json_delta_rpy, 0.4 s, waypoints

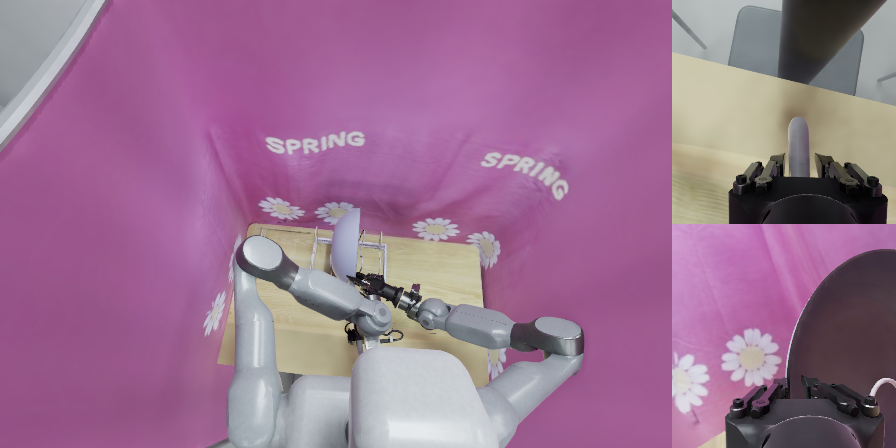R 429 27 229, 40 91 -9, 84 -40 -37, 19. L 212 -10 156, -14 7 -99, -17 98 9, 35. Camera 64 57 1346, 45 3 -89, 6 -100 0

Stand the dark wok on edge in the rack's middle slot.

{"right": {"position": {"x": -1.2, "y": 0.6, "z": 2.9}, "rotation": {"roll": 0.4, "pitch": -0.2, "yaw": 0.2}, "grip": 0.24}, "left": {"grip": 0.43}}
